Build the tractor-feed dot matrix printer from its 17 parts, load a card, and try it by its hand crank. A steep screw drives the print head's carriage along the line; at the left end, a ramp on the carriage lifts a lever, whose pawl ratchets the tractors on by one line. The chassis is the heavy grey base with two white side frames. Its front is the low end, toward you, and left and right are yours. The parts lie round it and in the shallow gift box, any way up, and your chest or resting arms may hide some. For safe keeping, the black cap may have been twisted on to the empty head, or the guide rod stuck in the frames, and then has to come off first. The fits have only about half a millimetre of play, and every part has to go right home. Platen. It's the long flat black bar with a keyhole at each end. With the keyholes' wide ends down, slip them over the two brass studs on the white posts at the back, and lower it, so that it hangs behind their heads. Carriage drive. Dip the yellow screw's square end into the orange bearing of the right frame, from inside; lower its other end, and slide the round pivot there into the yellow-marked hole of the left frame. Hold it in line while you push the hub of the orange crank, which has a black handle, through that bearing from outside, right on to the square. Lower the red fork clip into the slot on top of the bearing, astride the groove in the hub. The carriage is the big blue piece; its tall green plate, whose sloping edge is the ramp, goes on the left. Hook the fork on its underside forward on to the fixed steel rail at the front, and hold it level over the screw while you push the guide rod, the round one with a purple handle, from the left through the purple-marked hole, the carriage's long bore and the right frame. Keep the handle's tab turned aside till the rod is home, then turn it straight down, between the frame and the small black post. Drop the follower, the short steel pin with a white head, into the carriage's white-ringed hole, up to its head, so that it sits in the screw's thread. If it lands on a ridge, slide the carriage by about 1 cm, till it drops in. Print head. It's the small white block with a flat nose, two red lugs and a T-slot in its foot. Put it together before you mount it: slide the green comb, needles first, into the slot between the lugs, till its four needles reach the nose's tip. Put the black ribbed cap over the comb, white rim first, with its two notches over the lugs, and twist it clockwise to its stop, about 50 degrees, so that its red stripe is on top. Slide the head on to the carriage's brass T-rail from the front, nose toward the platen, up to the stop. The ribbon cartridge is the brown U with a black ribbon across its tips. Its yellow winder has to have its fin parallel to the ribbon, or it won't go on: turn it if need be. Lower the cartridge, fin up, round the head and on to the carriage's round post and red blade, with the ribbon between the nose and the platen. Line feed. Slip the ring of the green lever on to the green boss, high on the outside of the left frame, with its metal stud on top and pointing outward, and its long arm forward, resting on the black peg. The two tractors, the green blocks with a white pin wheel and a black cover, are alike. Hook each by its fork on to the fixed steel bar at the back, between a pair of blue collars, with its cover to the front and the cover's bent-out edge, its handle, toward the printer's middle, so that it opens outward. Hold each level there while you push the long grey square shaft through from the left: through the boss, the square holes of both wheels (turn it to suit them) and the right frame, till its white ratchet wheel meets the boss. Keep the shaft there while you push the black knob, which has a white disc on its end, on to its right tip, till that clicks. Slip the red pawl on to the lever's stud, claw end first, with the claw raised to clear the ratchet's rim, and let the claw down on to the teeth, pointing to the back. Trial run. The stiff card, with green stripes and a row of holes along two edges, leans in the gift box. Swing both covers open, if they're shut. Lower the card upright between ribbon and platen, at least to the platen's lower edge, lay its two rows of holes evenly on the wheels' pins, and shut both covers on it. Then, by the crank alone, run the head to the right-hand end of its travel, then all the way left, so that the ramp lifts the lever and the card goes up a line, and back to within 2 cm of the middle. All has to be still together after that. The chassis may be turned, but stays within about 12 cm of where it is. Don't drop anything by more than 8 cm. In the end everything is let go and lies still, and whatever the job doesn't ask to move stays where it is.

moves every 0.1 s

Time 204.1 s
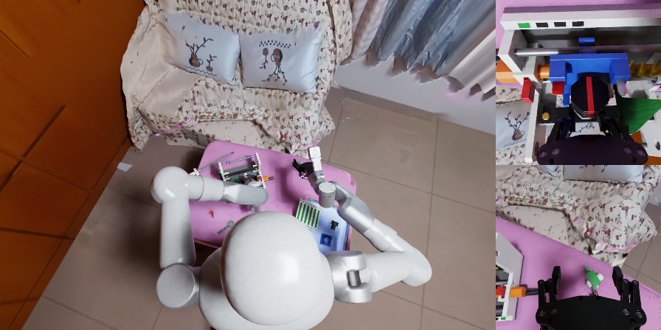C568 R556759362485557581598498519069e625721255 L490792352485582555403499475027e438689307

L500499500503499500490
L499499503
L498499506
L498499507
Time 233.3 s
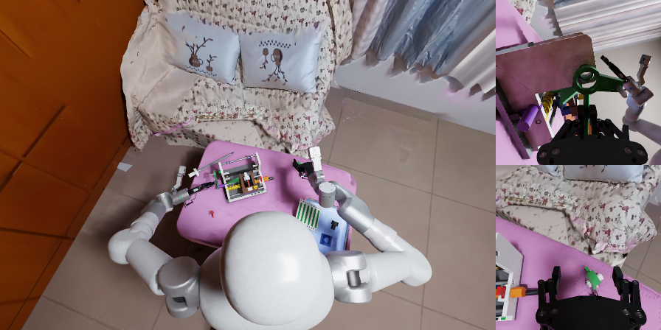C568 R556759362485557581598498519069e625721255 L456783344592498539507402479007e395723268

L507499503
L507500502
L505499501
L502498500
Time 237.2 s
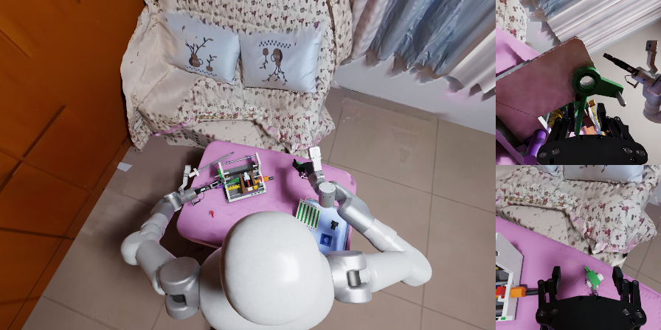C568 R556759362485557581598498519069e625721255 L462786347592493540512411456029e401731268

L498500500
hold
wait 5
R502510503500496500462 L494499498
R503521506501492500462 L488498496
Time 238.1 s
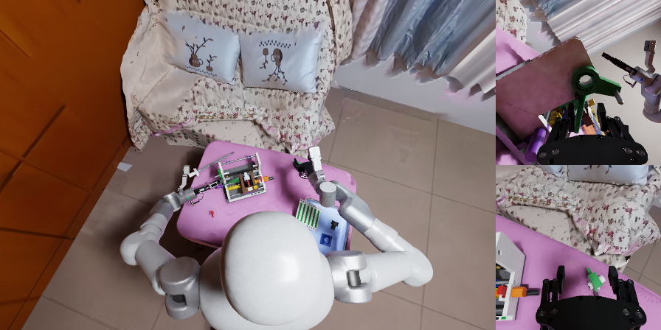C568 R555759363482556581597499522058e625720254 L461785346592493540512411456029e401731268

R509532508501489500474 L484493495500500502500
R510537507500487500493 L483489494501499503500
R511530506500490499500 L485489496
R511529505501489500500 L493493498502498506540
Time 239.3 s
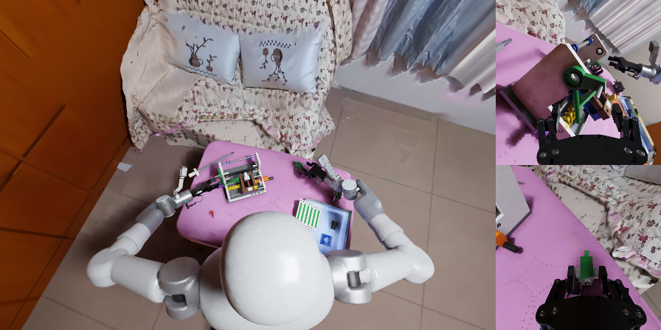C568 R566791366443551565575499567032e625720256 L457782344581523553551428453069e384714253

R502504501 L499486503504492516500
R499500501 L497484504503492515500
L496482506503492515500
L494482507503491515500
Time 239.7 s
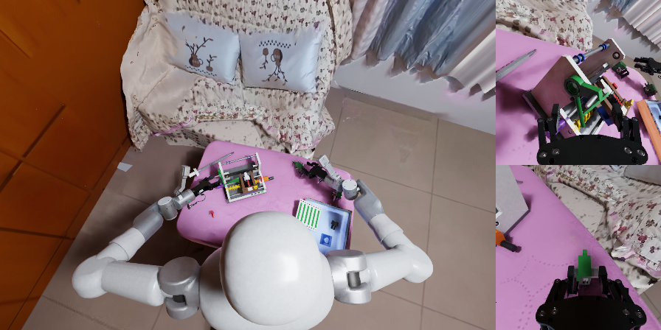C568 R566791367443550565575499567032e624720257 L455777346566539564572444459069e380706247

L494481507503491515500
L493481507502491515500
L491481507502491515500
L490481508502491515500
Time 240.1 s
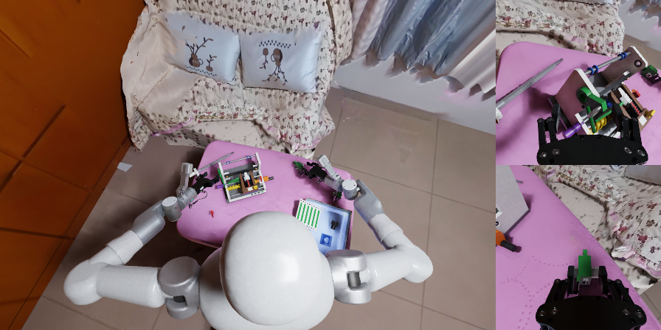C568 R566791367443550565574499567032e624721257 L450772349546551573588463470069e378701244

L490482508502491514500
L489482509502491514500
L489485508502491514500
L496488506502495509500
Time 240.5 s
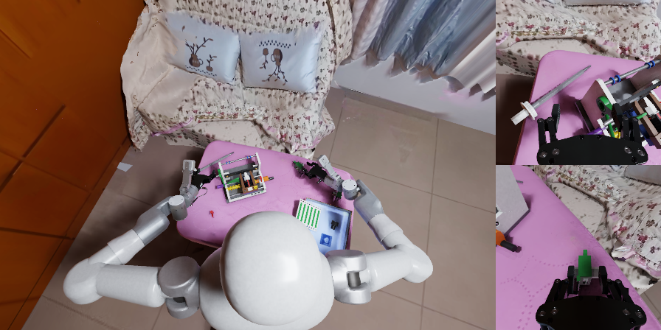C568 R566791367443550565574499567032e624721257 L445767352525556579597483482069e378701245

L499491505501497506500
L494492505501496507500
L496491505502496507500
L497492504501497506500
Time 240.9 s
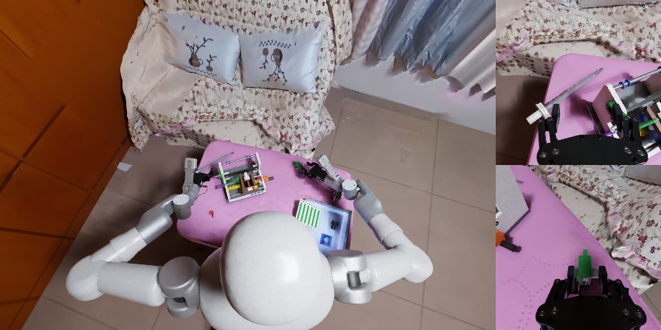C568 R566791367443550565574499567032e624721257 L442765353515558580599492487069e378702247

L499494503501498503500
L498494504501498503500e502507502
L497494504501497505500e502508503
L497496502501497505500
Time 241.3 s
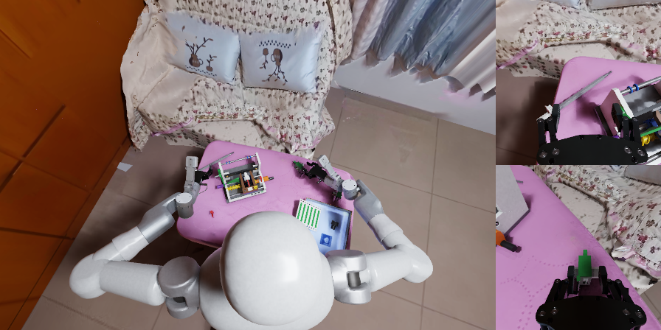C568 R566791367443550565574499567032e624721257 L440762354507558582600499492069e379704248

L500497501500498503500
L501498501
L502497502
L501498501
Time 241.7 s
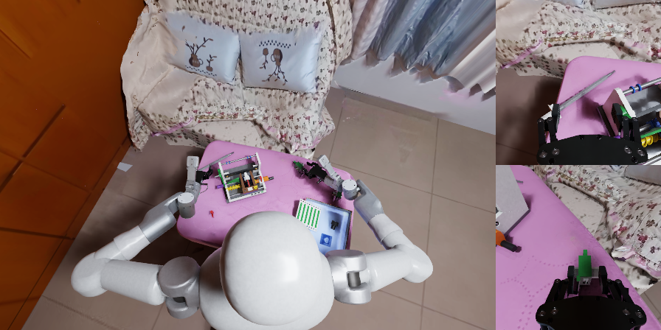C568 R566791367443550565574499567032e624721257 L440762355505558581600501493069e379704249

L501498501
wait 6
R497505503
R494510506499499501500
R491515509
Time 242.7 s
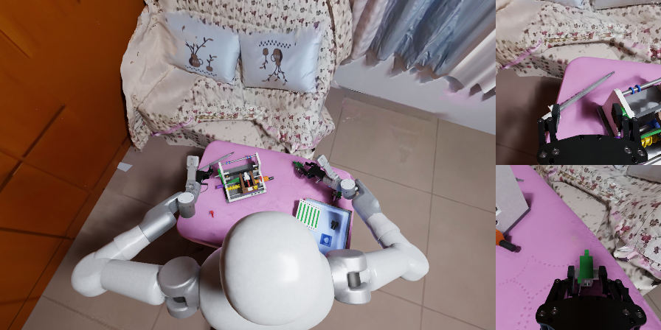C568 R565794368442551564574500567032e623723258 L440762355505558581600501493069e380704249

R492515511
R492512508
R493509507
R495508506
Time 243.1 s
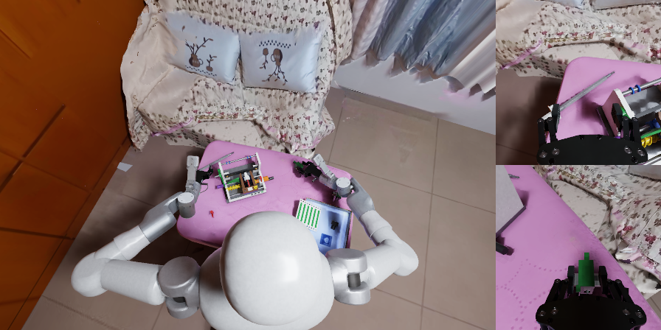C568 R562799371442551564574500567032e619727261 L440762355505558581600501493069e380704249

R495507505
R496506504
R497504503
R497504503
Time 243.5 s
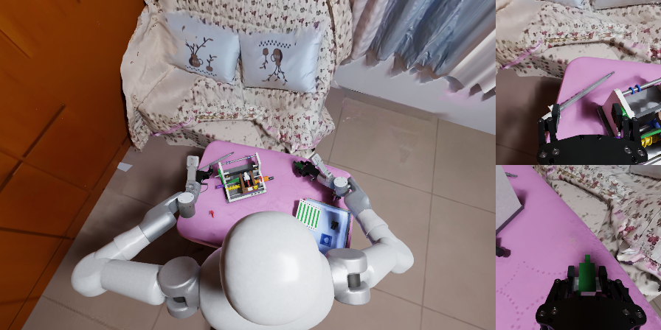C568 R560802373442550564574500567032e616730263 L440762355505558581600501493069e380704249

R497505504
R496505504
R498503503
hold
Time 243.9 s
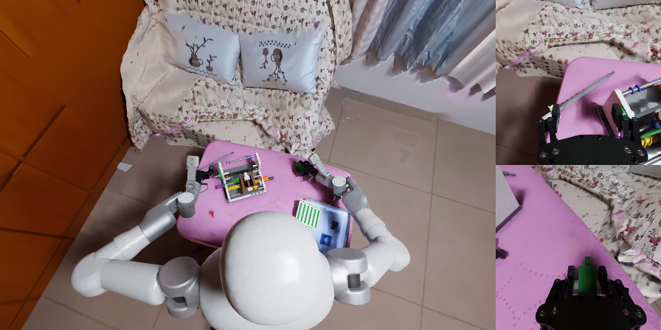C568 R559803374442550564574500567032e615731265 L440762355505558581600501493069e380704249

hold
R500500500500500501468
R500500500500500501468
R500500500500501500479
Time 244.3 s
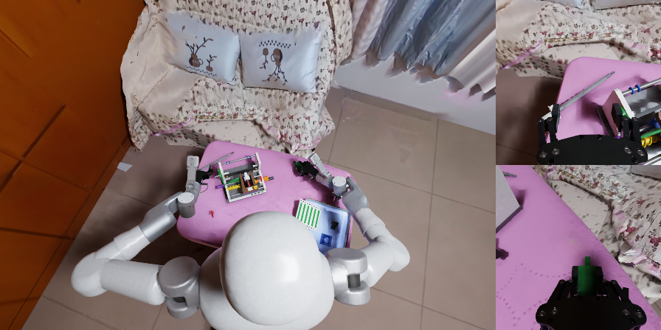C568 R559803374441550564574500568022e614731265 L440762355505558581600501493069e380704249

R501500500500501500479
R500500500500500500479
hold
hold
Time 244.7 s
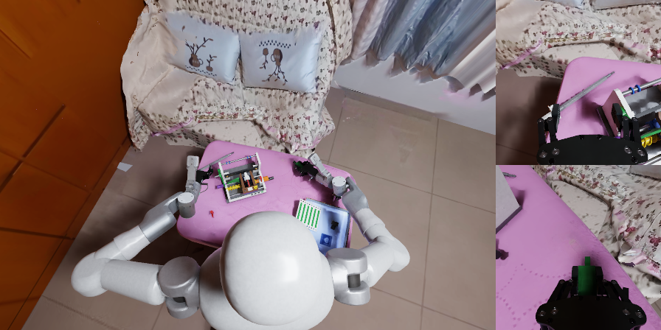C568 R559803374442550564574500567022e615731264 L440762355505558581600501493069e379704249

hold
hold
R501491500 L496508503500505500460
R500482500 L492517505499509501460
R491476497501499501490 L481528505498511503470
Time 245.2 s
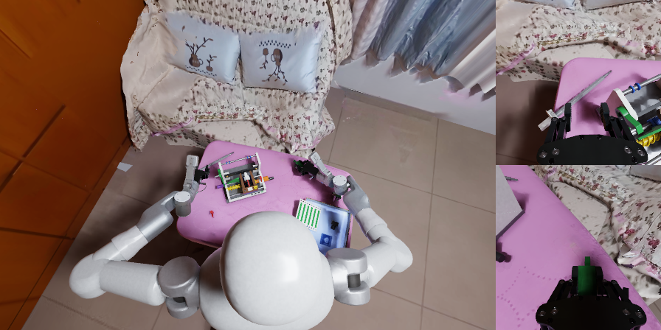C568 R558799374441550564574500568022e616729264 L440765357513557581598502483034e379703248

R481475492 L480534506497514503489
R485484493501499501490 L482526503497509503500
R481489491501498502490 L484520502497507502500
R474492487501498502490 L487520502497510502500
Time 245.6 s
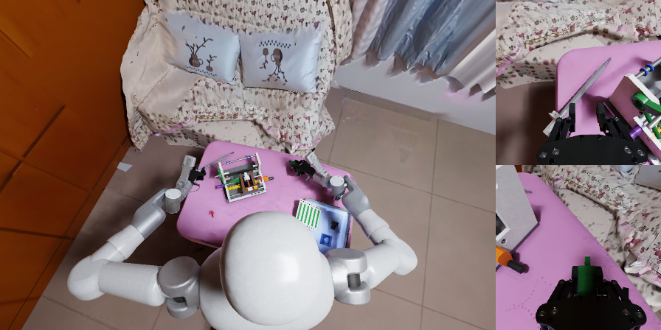C568 R551793371439548563572500569022e618728262 L435774359525560576594504467028e379703247

R467490483502497503490 L482522503497511503500
R479496488 L488514502499506502500
R479495488 L489512502499505501500
R474491486501499501490 L489516501497510501500
